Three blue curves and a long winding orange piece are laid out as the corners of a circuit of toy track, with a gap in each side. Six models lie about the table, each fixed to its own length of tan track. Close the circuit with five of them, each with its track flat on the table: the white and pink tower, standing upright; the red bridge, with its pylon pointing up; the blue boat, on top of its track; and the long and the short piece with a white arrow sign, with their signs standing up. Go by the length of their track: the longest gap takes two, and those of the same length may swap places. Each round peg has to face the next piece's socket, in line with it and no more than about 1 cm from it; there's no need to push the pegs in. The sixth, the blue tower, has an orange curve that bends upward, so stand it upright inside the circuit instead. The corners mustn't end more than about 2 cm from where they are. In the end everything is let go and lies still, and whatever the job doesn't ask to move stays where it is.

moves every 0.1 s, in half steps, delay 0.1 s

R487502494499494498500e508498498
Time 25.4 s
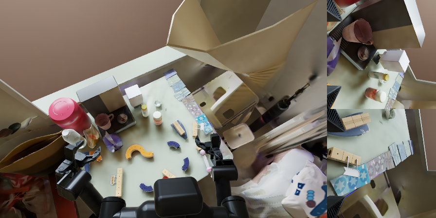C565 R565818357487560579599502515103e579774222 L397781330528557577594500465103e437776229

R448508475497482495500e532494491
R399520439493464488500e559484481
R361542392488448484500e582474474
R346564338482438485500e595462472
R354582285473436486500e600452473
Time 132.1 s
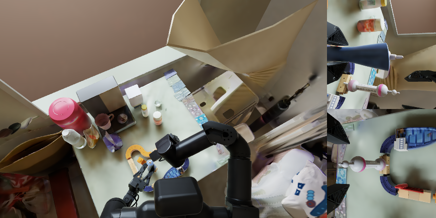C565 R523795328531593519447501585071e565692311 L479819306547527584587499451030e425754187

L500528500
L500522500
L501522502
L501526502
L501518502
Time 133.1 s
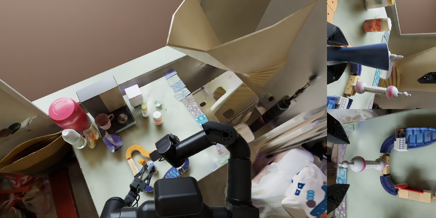C565 R523795328531593519447501585071e565692311 L479827306547527584587499451030e428758191

L500502500500500500535
L501502497500500500530
L501500497500500500513
L500502500
hold
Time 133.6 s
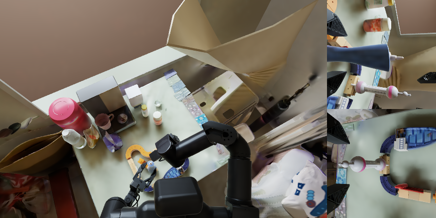C565 R523795328531593519447501585071e565692311 L479827306547526584587499451063e428758190

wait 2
L494496490
L488494479
L484494472
L486496480
L486492480
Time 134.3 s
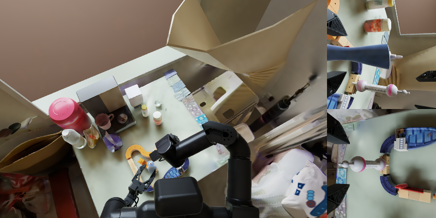C565 R523795328531593519447501585071e565692311 L478826302547526584587499451063e427756188

L485488479
L483488475
L483488475
L483488475
L483490475
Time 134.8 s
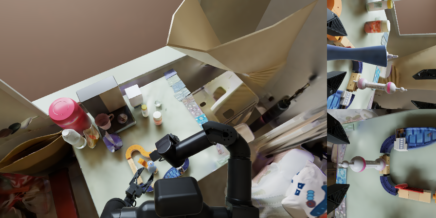C565 R523795328531593519447501585071e565692311 L475823296547526584587499451063e424751184

L487492482
L484462477
L479428468
L482434466
L488452472
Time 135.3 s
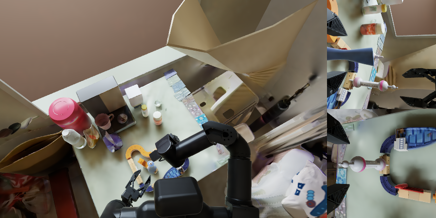C565 R523795328531593519447501585071e565692311 L471811291547526584587499451063e420743180

L491476485
L496494493
hold
hold
hold
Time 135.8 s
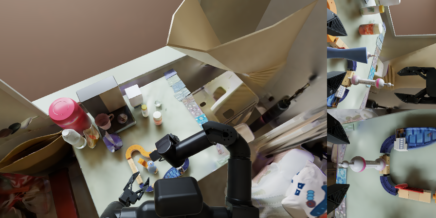C565 R523795328531593519447501585071e565692311 L470808289547526584587499451063e418737177

hold
hold
hold
hold
hold
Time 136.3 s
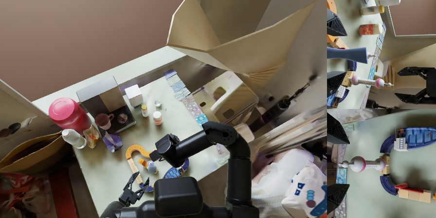C565 R523795328531593519447501585071e565692311 L470808289547526584587499451063e418737177

hold
hold
hold
hold
hold
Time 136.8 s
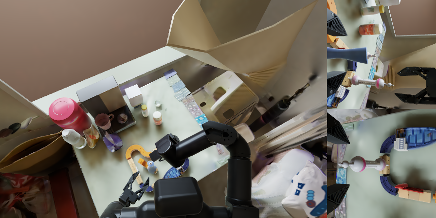C565 R523795328531593519447501585071e565692311 L470808289547526584587499451063e418737177

done
